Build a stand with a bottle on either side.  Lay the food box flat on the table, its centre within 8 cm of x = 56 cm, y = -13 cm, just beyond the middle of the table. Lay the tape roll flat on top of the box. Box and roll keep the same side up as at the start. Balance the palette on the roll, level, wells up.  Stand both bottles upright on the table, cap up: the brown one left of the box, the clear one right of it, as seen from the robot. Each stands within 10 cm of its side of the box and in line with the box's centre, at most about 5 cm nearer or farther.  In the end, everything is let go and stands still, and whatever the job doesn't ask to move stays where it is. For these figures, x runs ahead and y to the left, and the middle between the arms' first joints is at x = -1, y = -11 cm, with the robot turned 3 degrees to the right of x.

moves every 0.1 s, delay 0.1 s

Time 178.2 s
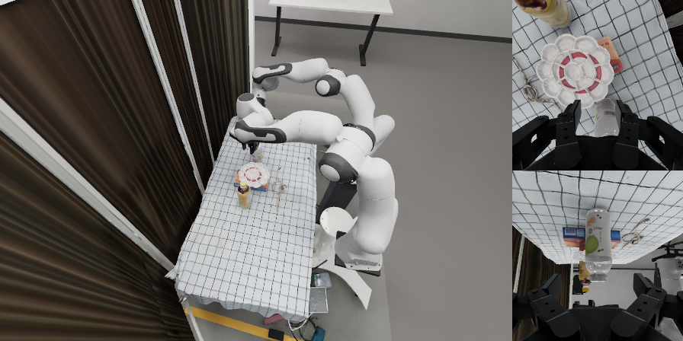C553 R500743519497547412600500496085e594667516 L489726454499600501423499563046e573637371

L544462476498498499535
L534474481499497499527
L523487487499497499518
L515496491499497498510
L510501494499497498500
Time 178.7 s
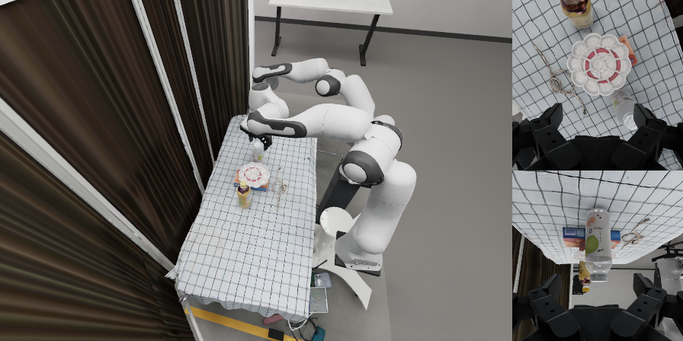C553 R500743519497547412600500496085e594667516 L501712448499600500423499564085e585628364

L507502496499497498500
L506501497500497498500
L506500498500497499500
L505499498500497499500
L505499498500497499500
L505499498500497499500
L505499498500497499500
L504498498500497499500
L504498498500497499500
L504498498
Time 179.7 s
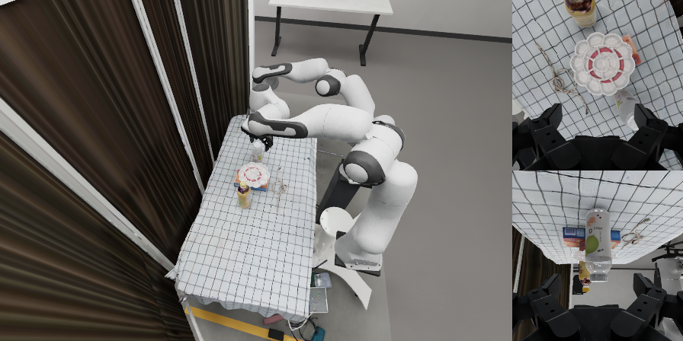C553 R500743519497547412600500496085e594667516 L502713448500600500423500564085e586628363

L504498497
L504498497
L504498497
L503499497
L503499498
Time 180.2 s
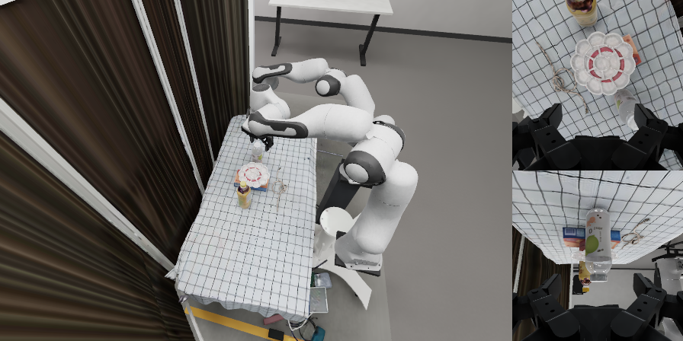C553 R500743519497547412600500496085e594667516 L503713448500600500422500563085e586627363

L502499498
L502499498
L502499498
L502499498
L502499498
L501500499
L501500499
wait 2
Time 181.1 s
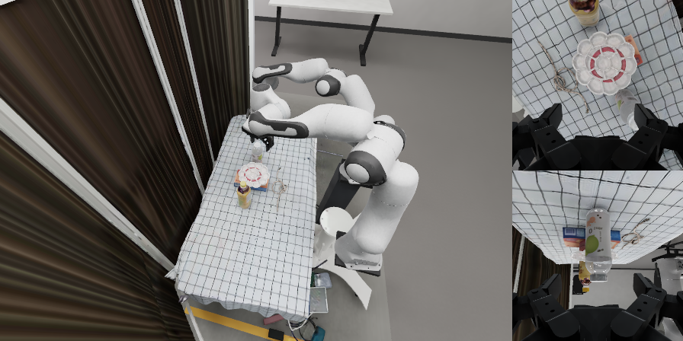C553 R500743519497547412600500496085e594667516 L503713447500600500422500562085e586627363

hold
hold
hold
hold
hold
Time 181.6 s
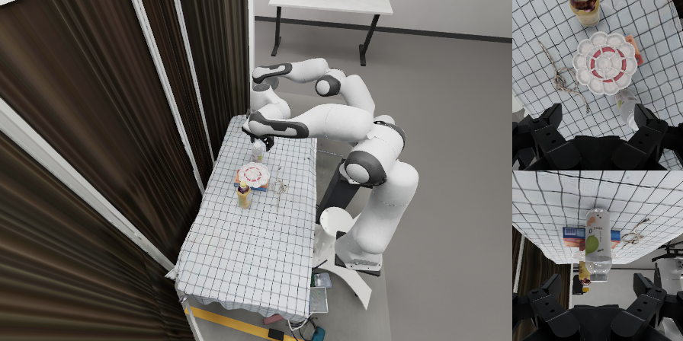C553 R500743519497547412600500496085e594667516 L503713447500600500421500562085e586627363

hold
hold
hold
hold
hold
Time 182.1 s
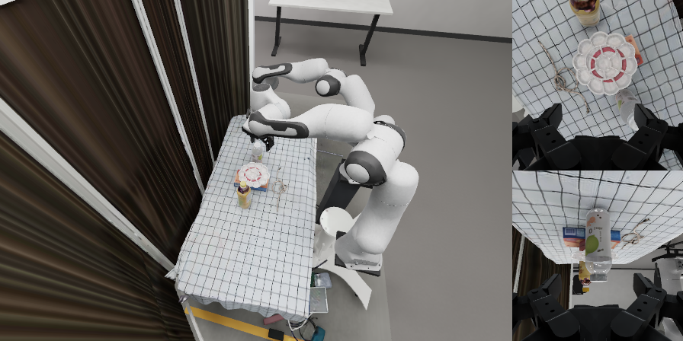C553 R500743519497547412600500496085e594667516 L503713447500600500421500562085e586627363

done
